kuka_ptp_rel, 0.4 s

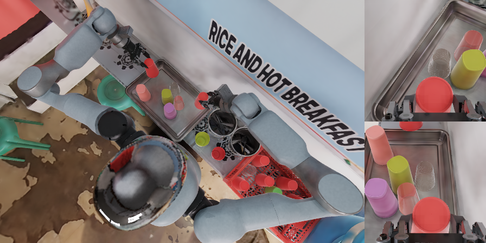R joints 42 62 -81 111 89 -37 -15, 370 116 267, 2 59 -81, 100 -3 1, 52. L joints 152 -21 -116 -102 -29 22 80, 321 461 244, 25 -44 -86, -87 -50 0, 51. Camera 67 -34 1142, 16 16 -98, 69 -73 -1

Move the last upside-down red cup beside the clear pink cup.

R: PTP_REL {A1 1.96, A2 -22.72, A3 -4.02, A4 14.84, A5 4.58, A6 -0.48, A7 13.31}
R: GRIP(49.4)
L: PTP_REL {A1 -0.98, A2 6.65, A3 2.67, A4 -2.40, A5 -4.98, A6 -5.98, A7 -0.04}
L: GRIP(48.6)
